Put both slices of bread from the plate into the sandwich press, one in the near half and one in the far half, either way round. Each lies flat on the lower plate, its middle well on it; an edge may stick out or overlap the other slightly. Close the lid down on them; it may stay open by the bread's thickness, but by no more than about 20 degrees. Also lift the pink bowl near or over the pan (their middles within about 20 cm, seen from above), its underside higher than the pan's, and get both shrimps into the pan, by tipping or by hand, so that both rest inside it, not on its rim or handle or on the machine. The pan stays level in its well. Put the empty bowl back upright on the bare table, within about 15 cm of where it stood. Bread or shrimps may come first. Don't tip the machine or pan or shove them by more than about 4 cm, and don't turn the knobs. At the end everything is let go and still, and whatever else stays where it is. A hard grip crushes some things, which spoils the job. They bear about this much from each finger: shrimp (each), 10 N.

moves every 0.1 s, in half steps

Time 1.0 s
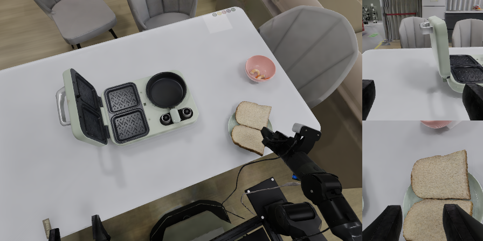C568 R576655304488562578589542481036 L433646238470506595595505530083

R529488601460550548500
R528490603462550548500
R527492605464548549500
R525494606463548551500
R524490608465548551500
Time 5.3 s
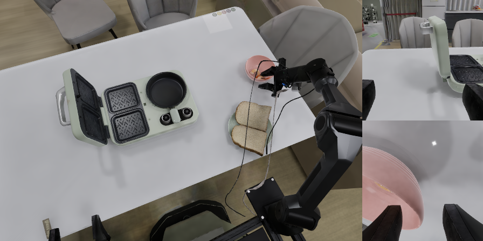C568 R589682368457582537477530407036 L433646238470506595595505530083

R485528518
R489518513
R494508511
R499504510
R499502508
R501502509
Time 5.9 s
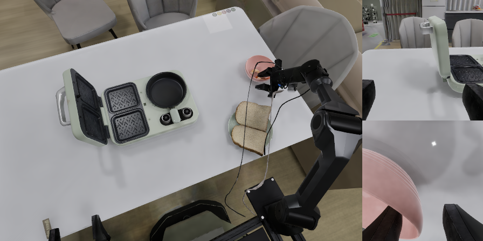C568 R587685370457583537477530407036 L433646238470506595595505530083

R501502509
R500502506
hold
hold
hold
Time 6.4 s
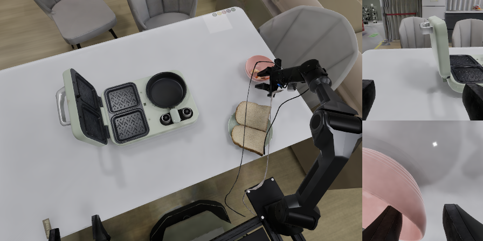C568 R587685371458582538478531408036 L433646238470506595595505530083

hold
R500500500500500500464
R500500500500500500464
R500500500500500500480
R501500498500500500494
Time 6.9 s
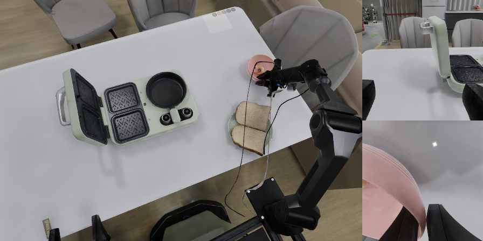C568 R587686371458582538478531407006 L433646238470506595595505530083

R500496500502500501494
R500496500502500501494
R499472497503498499494
R497448497
R485432495
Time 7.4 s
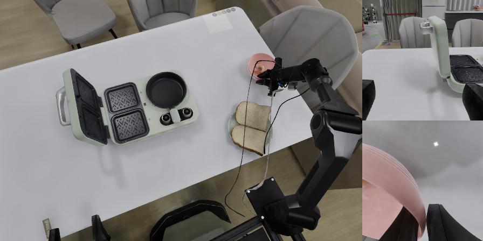C568 R586682371458582539478532408006 L433646238470506595595505530083

R474426491
R471442492
R473460493498500499494
R485476495
R495484496
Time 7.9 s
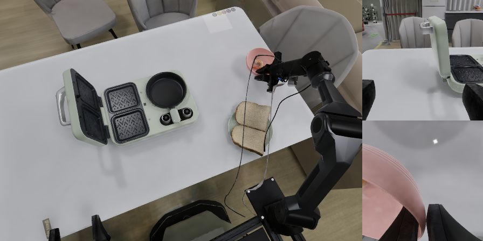C568 R582675370457582538478531408006 L433646238470506595595505530083

R501488498
R503488499
R501488498
R501490498
R500494500
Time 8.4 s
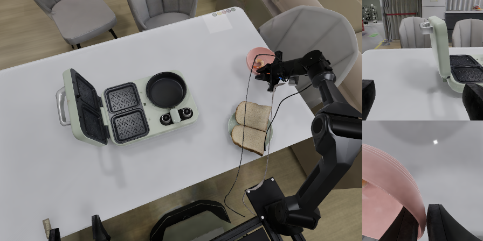C568 R582673370458582538478532408006 L433646238470506595595505530083

hold
hold
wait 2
R480490504510486491494
R458480505517474481494
R434470507528458469494
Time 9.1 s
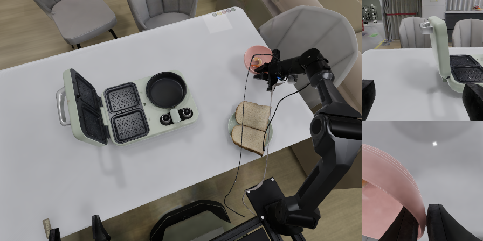C568 R578671370459583538489537408006 L433646238470506595595505530083

R420468511534448463494
R413468512540442459495
R411468514543440456495
R411464514545440454495
R410460515548442453495
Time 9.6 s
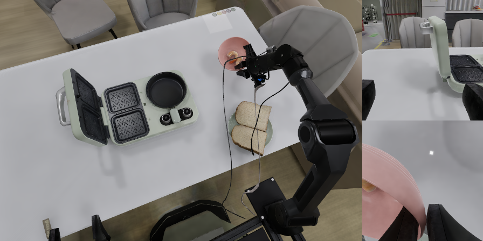C568 R559665370463584541534553422006 L433646238470506595595505530083

R410460515550442454495
R409458517551442456495
R409460519551440456495
R407460519553440457495
R405462518556440456495
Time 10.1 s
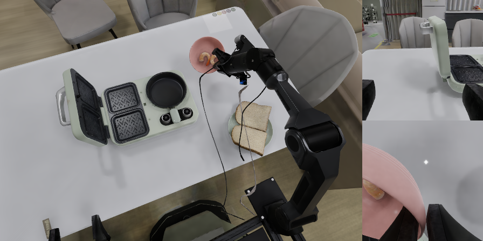C568 R535659369466581548579552468006 L433646238470506595595505530083

R405466518556442456495
R403468517557442456495
R400472519557442458495
R403476517556442460495
R406476516558444461495
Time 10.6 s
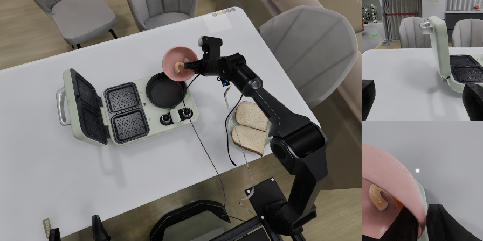C568 R514657366464576554593529520006 L433646238470506595595505530083

R414476517556450466495
R420474517555454470495
R437468518553464480495
R449462518553470489495
R466456524554480504495
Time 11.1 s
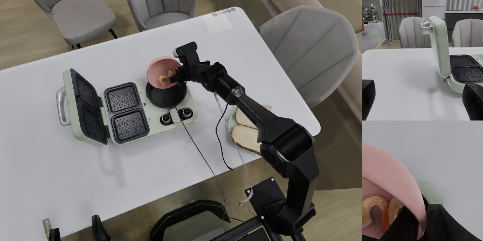C568 R501658365460568561586505551006 L433646238470506595595505530083

R478452526554484514495
R486450529558490522495
R490450530561494525495
R492458529561500525495
R497464527563504520495
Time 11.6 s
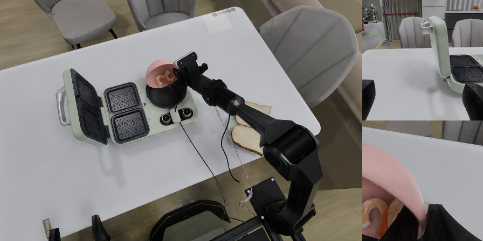C568 R499658366450546574582497557006 L433646238470506595595505530083

R501458522564510518495
R503458516564512518495
R499456508560510516495
R499450502558508516495
R500448500554504514495
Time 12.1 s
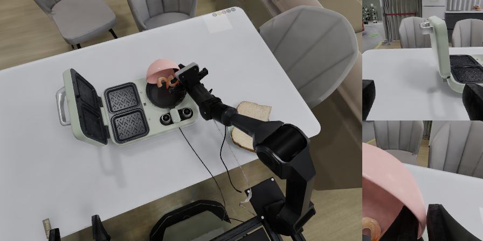C568 R499658367452520586585486550006 L433646238470506595595505530083

R499448497550502515495
R499444497545502516495
R498442495542500514495
R496444494534498512495
R496450494529498508495
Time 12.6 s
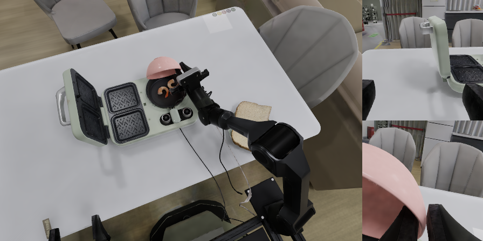C568 R500655368454505589587484546006 L433646238470506595595505530083

R494458494523496506495
R494462494521496505495
R494462494521496505495
R493462495521496505495
R495464496519498507495
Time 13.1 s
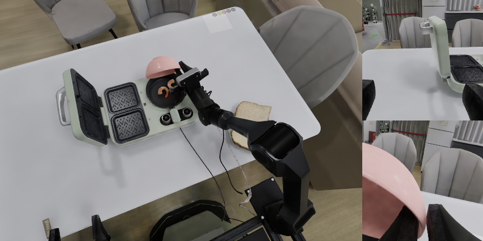C568 R499653367453500588587482546006 L433646238470506595595505530083

R499470497515498505495
R501478498511500506495
R502486501507500505495
R502494501
hold
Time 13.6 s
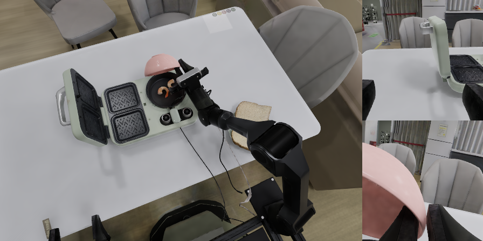C568 R499650367453494588587481546006 L433646238470506595595505530083

hold
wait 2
R524504510484506509495
R547508518470510519495
R573516527455516531495
R595520537446522541495
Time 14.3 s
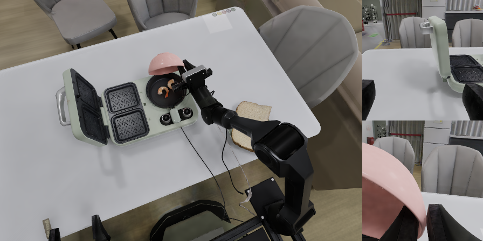C568 R505653369456503590590497544006 L433646238470506595595505530083

R607524539439528547495
R612528539436528550495
R612530532436530552495
R610532530436530552495
R607536522436532550495
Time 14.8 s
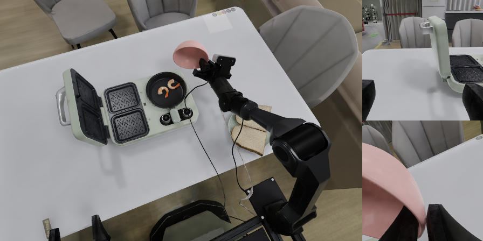C568 R527659376471531591589543514006 L433646238470506595595505530083

R605534519436534550495
R604540512436536550495
R603546508436538552495
R599552500434538551495
R597556495434540551495
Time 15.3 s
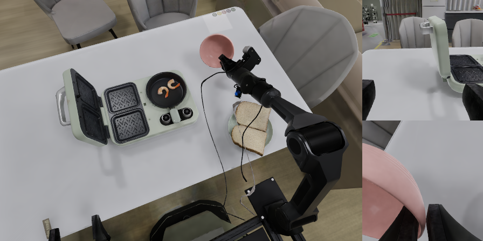C568 R546666379479556580570566472006 L433646238470506595595505530083

R595556488432540550495
R593558481432538549495
R589552474432538549495
R587548469432540550495
R581544462432542550495
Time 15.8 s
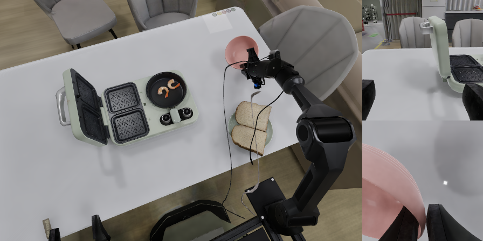C568 R570675379479579558527561426006 L433646238470506595595505530083

R576540458433540553495
R564536455438536551495
R554530453441532547495
R535518455452524541495
R519508458460518535495
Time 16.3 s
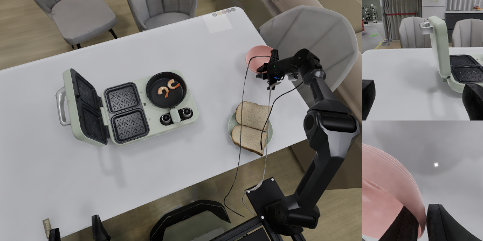C568 R587680375472588539489538408006 L433646238470506595595505530083

R498504463472506526495
R484502467480498521495
R477502469483494518495
R475502468484494516495
R475504468486494516495
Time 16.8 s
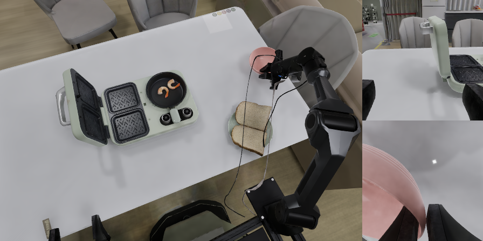C568 R589679375470588537484533407006 L433646238470506595595505530083

R474504470487494514495
R478504471487492513495
R483504475489492509495
R489522482490496505495
R495542490492498504495
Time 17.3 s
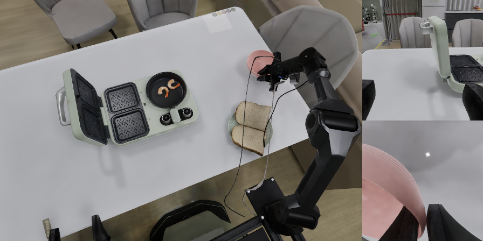C568 R586680372464588532484528405006 L433646238470506595595505530083

R498540495
R499530497500498500495
R500514500
R501504503
hold
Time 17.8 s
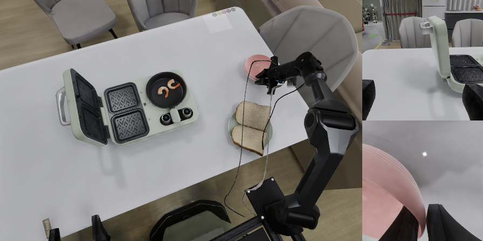C568 R586685371463588530485526405006 L433646238470506595595505530083

hold
hold
R500498500500500500535
R499496497500500500535
R502486494500500500524
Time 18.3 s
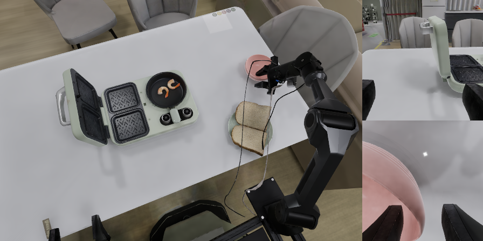C568 R586685371463588530485527405036 L433646238470506595595505530083

R505474491500500500505
R512460485501498498500
R517452476
R507456462497488490500
R497466453495480484500
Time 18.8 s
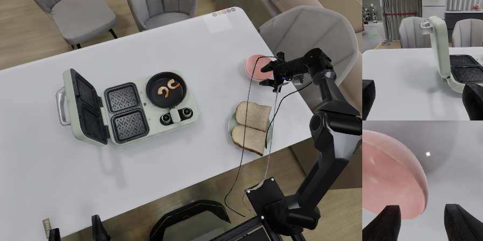C568 R588676369465588532487529405039 L433646238470506595595505530083

R488476443495468471500
R482484437496460463500
R479490425497448454500
R477492418497442448500
R478494410496436444500
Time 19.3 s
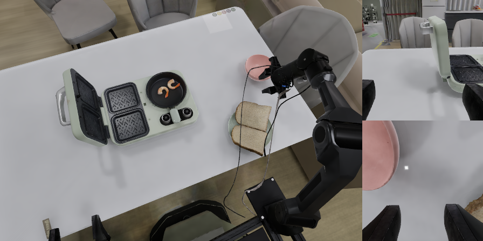C568 R583671355479595523524528407039 L433646238470506595595505530083

R481496407495434441500
R483500407495430441500
R485502408495430441500
R486504411496428444500
R486506413496426444500
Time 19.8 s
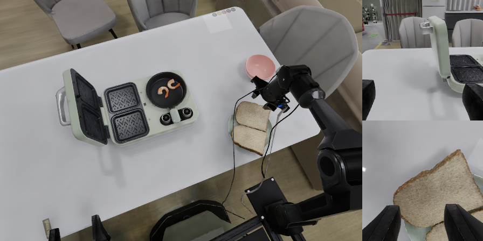C568 R576668335502598518571511430039 L433646238470506595595505530083

R487508415496424444500
R486510417494424443500
R490512418496422444500
R493512421496422444500
R498514427496422444500
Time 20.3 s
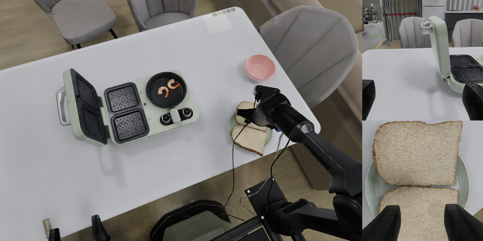C568 R570667314521595524596485476039 L433646238470506595595505530083

R500516432499422442500
R505520436499422442500
R509522442501420441500
R513526450504420440500
R517528457504420440500
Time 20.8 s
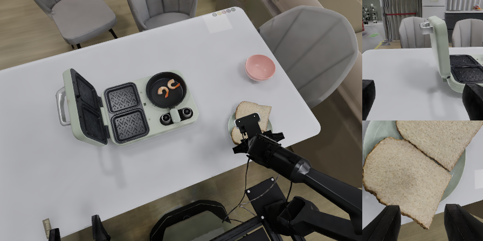C568 R568670298529588538588459526039 L433646238470506595595505530083

R523532465506422439500
R524534472506424439500
R528534480506430441500
R529532489507436443500
R530526498507448449500
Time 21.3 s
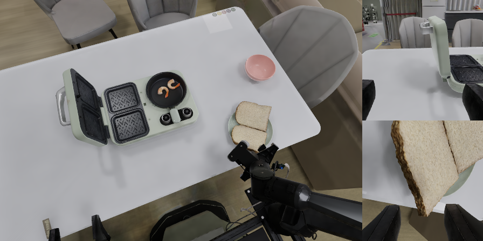C568 R570678288529580553554440560039 L433646238470506595595505530083

R530518504507458454500
R524508510509472463500
R522500516509484469500
R517496519509490474500
R517494519508492475500
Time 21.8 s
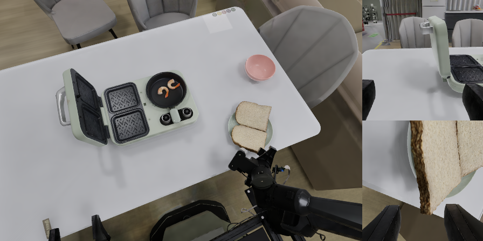C568 R572680287528578556542437565039 L433646238470506595595505530083

R519494519508492475500
R519494519508492475500
R518494517508494477500
R514494513506496483500
R509496510504498489500
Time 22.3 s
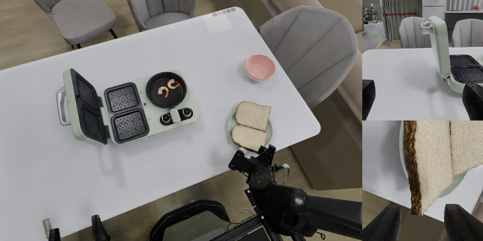C568 R573679289532573560535432564039 L433646238470506595595505530083

R505498504502498494500
R504500501
hold
hold
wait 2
R507516509499500497507
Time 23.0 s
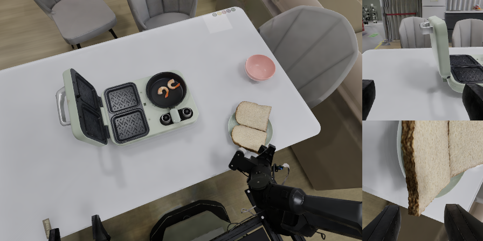C568 R574679289533572561533431564039 L433646238470506595595505530083

R514534515498502495507
R514538522
R510534520
R508526520
R509522518
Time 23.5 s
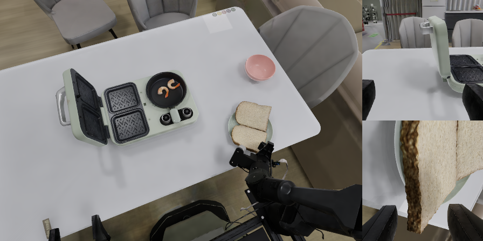C568 R577685293537571560530430565045 L433646238470506595595505530083

R509516518
R509512518501504504500
R505508510
R502504505
hold
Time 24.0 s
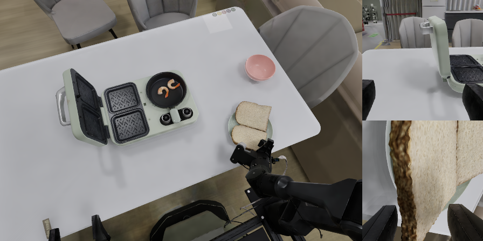C568 R578687296536571560530430565045 L433646238470506595595505530083

hold
hold
hold
R501500498501502503495
R501498498501502503495
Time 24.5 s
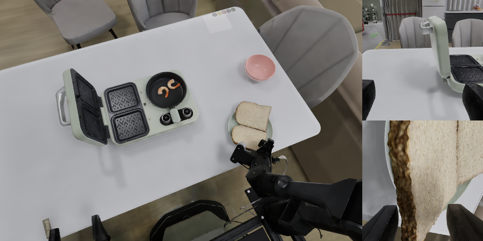C568 R578687296536572560531430564042 L433646238470506595595505530083

R501498498501502503492
R500498500500500500492
R500498500500500500492
R500498500500500500492
R500498500500500500492
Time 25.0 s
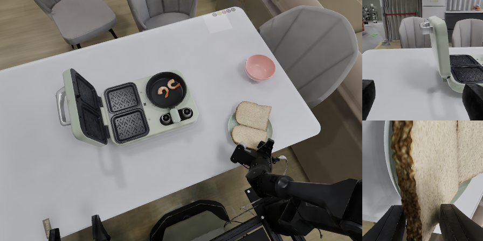C568 R578687296536572560532430564028 L433646238470506595595505530083

R500498500500500500492
R500498500500500500492
R500498500500500500492
R502482505502502501492
R503466510504502501492
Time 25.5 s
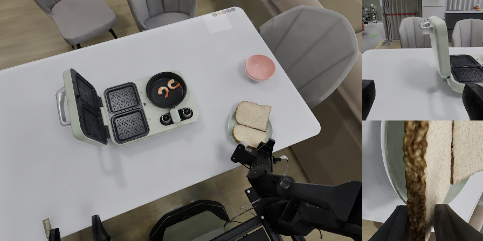C568 R579686296536571560532430564018 L433646238470506595595505530083

R507454517502502501492
R509450522500502500493
R511438523498500499494
R510426520501500498495
R507426515499498497495
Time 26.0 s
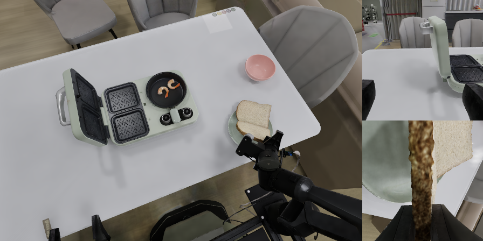C568 R581674300536572560534430563010 L433646238470506595595505530083

R504434514499496497495
R499460510499496497495
R494478511501496498506
R492490510
R489492513504494501500
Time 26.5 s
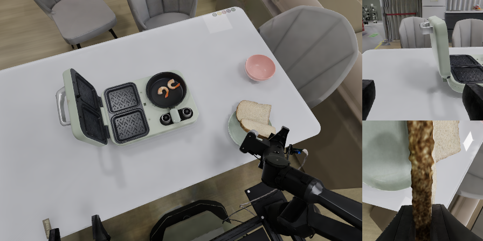C568 R582669300538572558533431565010 L433646238470506595595505530083

R489492513506494502500
R489492513506494502500
R489492513504496501500
R490494511503496503500
R491496507
R496500505
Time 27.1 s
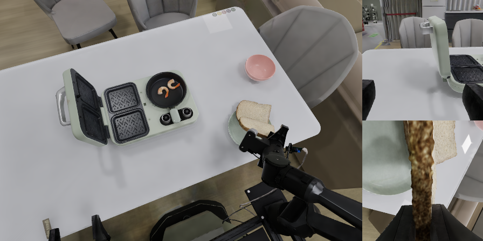C568 R581668301536572559533431564010 L433646238470506595595505530083

hold
hold
hold
hold
R471490516502494501500
R442478533504488501500
